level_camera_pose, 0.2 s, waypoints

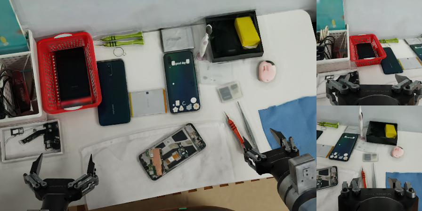R 222 970 213, -19 72 67, 96 -2 29, 63. L -195 944 167, 1 55 83, 100 0 -2, 104. Camera 1054, 0 96 28, 100 0 0
R555743303481572567596498529063 L451736292501555583600500498104

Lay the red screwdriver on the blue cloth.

R554743305482580558594497533026
